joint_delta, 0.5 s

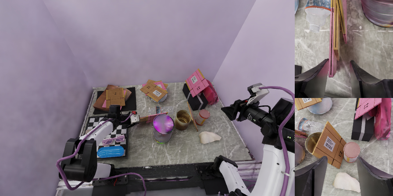R joints -31 46 73 -55 -44 -21, 220 -313 347, 90 26 -34, 28 -96 0, 48. L joints -8 84 42 -9 52 65, 311 142 98, 27 -84 -47, -94 -13 -31, 34. Camera -82 72 826, 63 -1 -78, -5 -100 -3

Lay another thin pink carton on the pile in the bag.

R500500500500500500501 L491511501536482481499
